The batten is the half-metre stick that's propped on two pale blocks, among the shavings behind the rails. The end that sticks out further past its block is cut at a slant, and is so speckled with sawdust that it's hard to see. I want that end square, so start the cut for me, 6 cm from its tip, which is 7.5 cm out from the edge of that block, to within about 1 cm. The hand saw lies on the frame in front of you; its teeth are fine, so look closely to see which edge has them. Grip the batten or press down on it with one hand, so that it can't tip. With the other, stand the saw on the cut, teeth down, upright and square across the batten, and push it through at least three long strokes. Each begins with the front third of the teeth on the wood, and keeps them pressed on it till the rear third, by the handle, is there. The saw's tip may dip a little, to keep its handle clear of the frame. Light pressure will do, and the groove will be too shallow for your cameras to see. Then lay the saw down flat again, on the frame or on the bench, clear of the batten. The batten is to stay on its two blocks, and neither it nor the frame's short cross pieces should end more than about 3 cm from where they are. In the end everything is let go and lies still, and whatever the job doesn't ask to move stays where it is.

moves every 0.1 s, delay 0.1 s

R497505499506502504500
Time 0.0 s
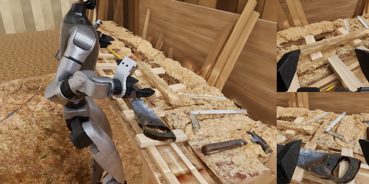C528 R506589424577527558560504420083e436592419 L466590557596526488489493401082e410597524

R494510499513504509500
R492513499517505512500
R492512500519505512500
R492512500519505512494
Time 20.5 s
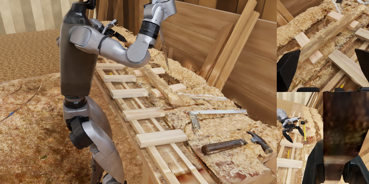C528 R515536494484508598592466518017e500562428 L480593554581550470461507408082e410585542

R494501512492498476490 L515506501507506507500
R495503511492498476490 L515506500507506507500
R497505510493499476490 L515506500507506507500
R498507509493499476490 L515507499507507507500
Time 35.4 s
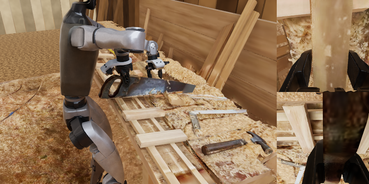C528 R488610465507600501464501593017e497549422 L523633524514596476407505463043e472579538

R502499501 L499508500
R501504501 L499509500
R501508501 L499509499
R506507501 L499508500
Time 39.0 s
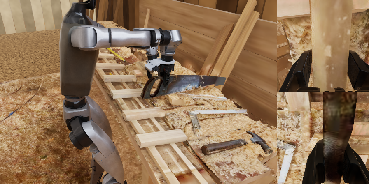C528 R528617479494600496461501592017e503558459 L523633524515596475407505463044e472579538

L500507499
L500507500
L499507500
L500507500
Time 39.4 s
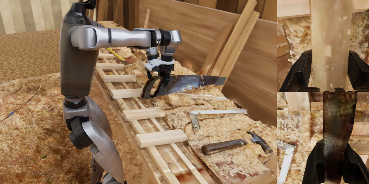C528 R528617479494600496461501592017e503558455 L523633524515596475407505463044e472579538

R486496495502501497490 L500507499
R473492490503501494490 L499507500
R470493495502499496490 L499507500
R464494509506496493490 L499507499
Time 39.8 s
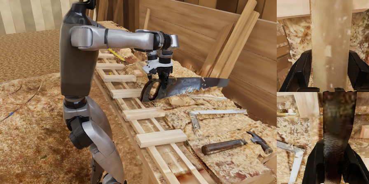C528 R524617473498600495464504593017e504556443 L523633524515596475407505463044e472579538

R470497503508499487490 L499507500
R469499494508501483490 L499507500
R468500497509499481490 L499507499
R480502503508498486490 L499507500
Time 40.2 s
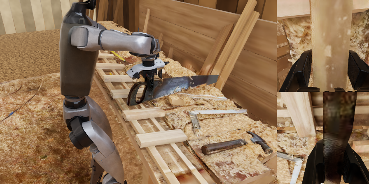C528 R511618471507600500465502594017e501555430 L523633524515596475407505463044e472579538

R493503506506498489490e495513490 L499507500
R504500507506499488490e497512494 L499507499
R507496507507499484490 L499507500
R508494507508499482490 L499507500
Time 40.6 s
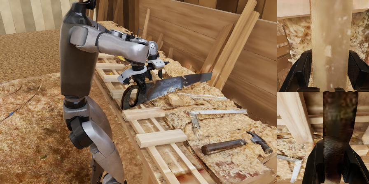C528 R506621470518598505464501593017e499559425 L523633524515596475407505463044e472579538

R509494506508499481490 L499507499
R509494506508500482490 L499507500
R508494506508499482490 L499507500
R500482502504499491490 L499507500
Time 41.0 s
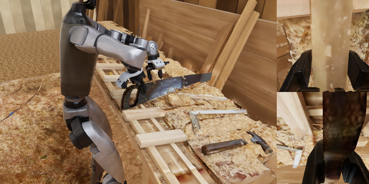C528 R507620471537592512465502594017e497561422 L523633524515596475407505463044e472579538

R492469499501499501490 L499507500
R486468497497499510490 L499507500
R483475498496499515490 L499507500
R481481497495499517490 L499507500
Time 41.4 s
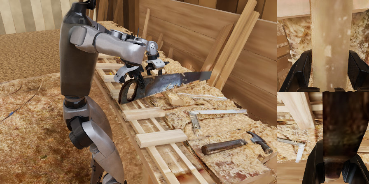C528 R503612470530595510464501593017e496557421 L523633524515596475407505463044e472579538

R482482494494500517490 L499507500
R479483493496500513490 L499507500
R476486493498499509490 L499507500
R478488494499499505490 L499507500
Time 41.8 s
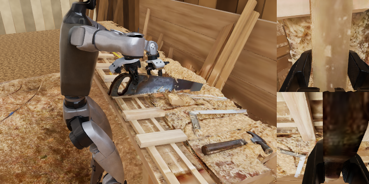C528 R495608466511599503465501594017e496552420 L523633524515596475407505463044e472579538

R482490497500499503490 L499507500
R487491497500499502490 L499507500
R492494499 L499507500
R496498500 L499507500
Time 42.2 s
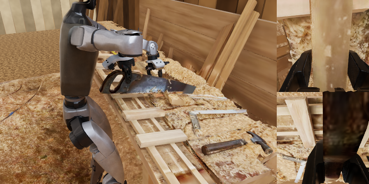C528 R490605465507600503464500593017e495551419 L523633524515596475407505463044e472579538

R498502501 L499507500
R499504501 L499507500
R500505501e501497503 L499507500
R500506500e502496503 L499507500
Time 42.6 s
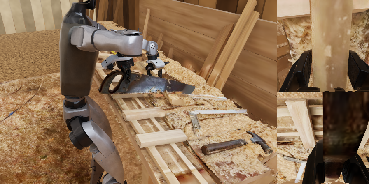C528 R490606465508600502464500593017e495551419 L523633524515596475407505463044e472579538

R499507500 L499507500
R499508500 L499507500
R499507500 L499507500
R499507500 L499507500
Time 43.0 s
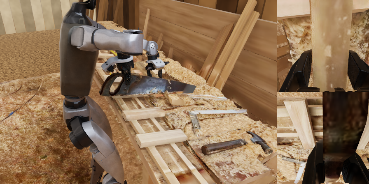C528 R490608465508600503464500593017e496550420 L523633524515596475407505463044e472579538

R499505500 L499507500
R499503500 L499507500
L499507500
L499507500
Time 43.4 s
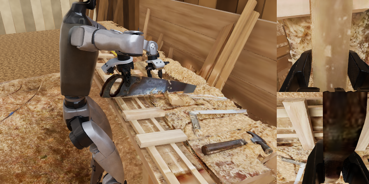C528 R490609465508600503464500593017e496551420 L523633524515596475407505463044e472579538

L499507500
L499507500
L499507500
L499507500
R505503501 L499507500
R510505503499500501490 L499507500
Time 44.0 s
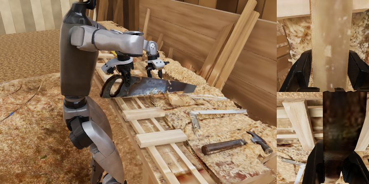C528 R490609465508600502464501593017e496551420 L523633524515596475407505463044e472579538

R517505506 L499507500
R521503508499500502490 L499507500
R524502508 L499507500
R525501509500501502490 L499507500
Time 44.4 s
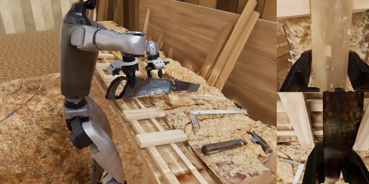C528 R495611467506600501463501593017e497552422 L523633524515596475407505463044e472579538

R525500509500501502490 L499507500
R526499510 L499507500
R526499510500501502490 L499507500
R526499510 L499507500
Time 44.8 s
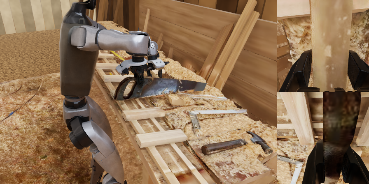C528 R503613469503600500463501593017e499553426 L523633524515596475407505463044e472579538

R526498510500501502490 L499507500
R527498510 L499507500
R527498510500501502490 L499507500
R527498510 L499507500
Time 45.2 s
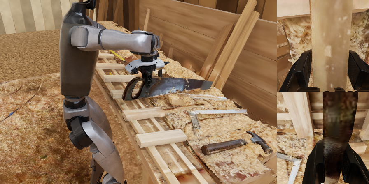C528 R512614473499600498462502593017e502554433 L523634524515596475407505463044e472579538

R528497510500502502490 L499507500
R528497509 L499507500
R527497509500503502490 L500507500
R524497507 L500507500
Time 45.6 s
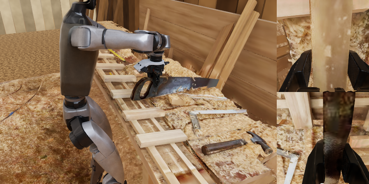C528 R518615475496600496462502592017e504555440 L523634524515596475407505463044e472579538

R520497506 L500506499
R514497503501502500490 L500506500
R513497502 L500506500
R513497503 L500506499
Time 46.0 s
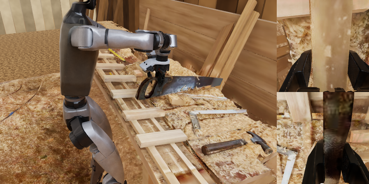C528 R523616477493600496462501592017e504557446 L523634524515596475407505463044e472579538

R513497503500502499490 L499506499
R512497503 L499506500
R512497502 L500506500
R512498501500502499490 L499506500
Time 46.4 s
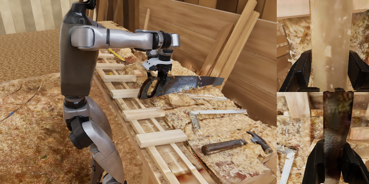C528 R525616478491600496462500592017e504558452 L523634524515596475407505463044e472579538

R512498501 L499506500
R510497499499503498490 L500506500
R507497498 L499506500
R506497498 L499506500
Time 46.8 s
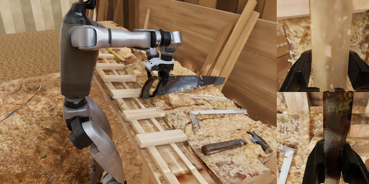C528 R527616479490599497462499592017e503559459 L523634524515596475407505463044e472579538

R506497498 L500506500
R506497498 L499506500
R506497498 L500506500
R506497498 L500506500
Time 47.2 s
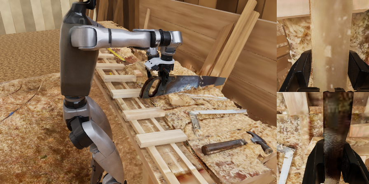C528 R527616479490599497463499593017e502559460 L523634524515596475407505463044e472579538

R506497498 L499506500
R506497498 L500506500
R493496493501501494490 L500506500
R479494488502501490490 L499506500
